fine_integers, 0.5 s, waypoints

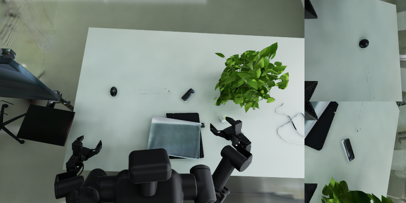R 370 -433 204, 75 33 -57, 38 -92 -3, 108. L 262 340 197, 78 -21 -59, -26 -97 0, 108. Camera 57 -14 1343, 36 -1 -93, 0 -100 1
37001,-43257,20428,-25669,-4900,-13314,10800,26190,33999,19670,26781,-3466,13573,10800

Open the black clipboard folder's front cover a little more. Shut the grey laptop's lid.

37692,-40743,20148,-26044,-4376,-13031,10800,26340,32885,19404,25833,-6370,14962,6043
